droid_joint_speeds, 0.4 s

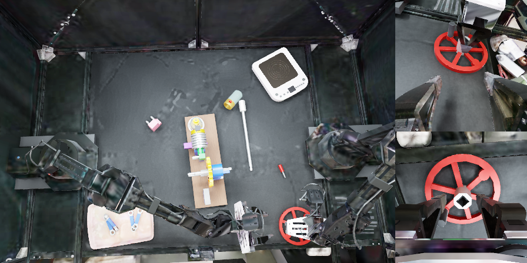R joints 58 2 40 -1 48 155, -249 -314 33, 0 0 -100, 6 100 0, 43. L joints -26 50 -19 -72 -25 48, -238 -195 62, -2 -93 -38, -97 -7 23, 54. Camera -158 24 1053, 23 -1 -97, -4 -100 0

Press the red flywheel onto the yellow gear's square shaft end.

[0.00, 0.01, 0.00, 0.00, -0.02, 0.00, 0.21, 0.00, 0.00, 0.00, 0.00, 0.00, 0.00, 0.01]
